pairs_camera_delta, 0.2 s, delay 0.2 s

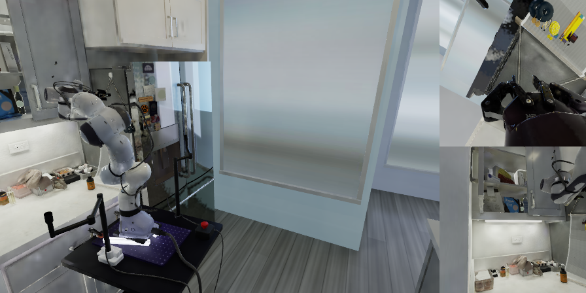R -710 -311 1590, 57 -12 81, -74 35 57, 50. Camera 826, 0 -95 -31

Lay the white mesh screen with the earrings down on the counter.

position x=+34 y=-5 z=+40 rotation rx=+0.1 ry=-3.1 rz=-0.7 grip=-16
